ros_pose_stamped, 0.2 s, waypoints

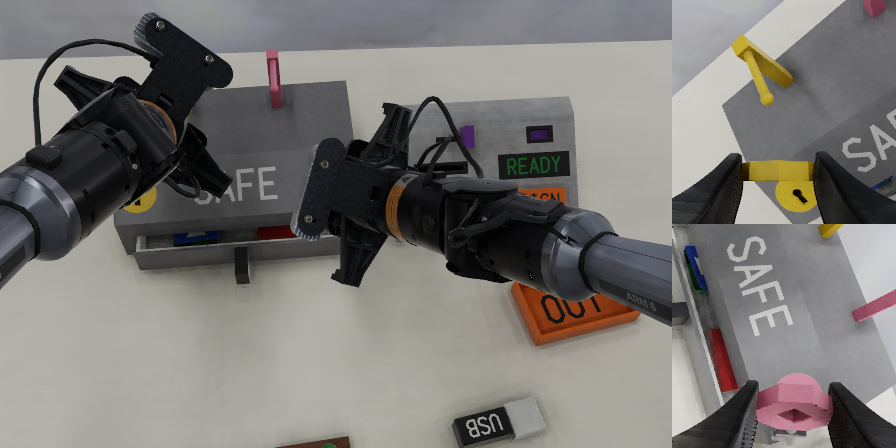R 415 26 140, 64 47 -61, 77 -32 56, 36. L 453 190 186, 69 11 -72, -38 -79 -49, 38. Camera -16 37 729, 55 -2 -84, -4 -100 0
right_pose: {position: {x: 0.4150, y: 0.0259, z: 0.1405}, orientation: {x: 0.681, y: 0.583, z: 0.442, w: 0.031}}
right_gripper: {position: 0.0357}
left_pose: {position: {x: 0.4533, y: 0.1896, z: 0.1862}, orientation: {x: -0.883, y: 0.281, z: -0.336, w: 0.168}}
left_gripper: {position: 0.0384}

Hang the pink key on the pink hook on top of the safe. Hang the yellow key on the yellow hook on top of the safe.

right_pose: {position: {x: 0.4179, y: 0.0207, z: 0.1515}, orientation: {x: 0.746, y: 0.504, z: 0.427, w: 0.078}}
right_gripper: {position: 0.0000}
left_pose: {position: {x: 0.4576, y: 0.1886, z: 0.1870}, orientation: {x: -0.922, y: 0.181, z: -0.300, w: 0.164}}
left_gripper: {position: 0.0000}
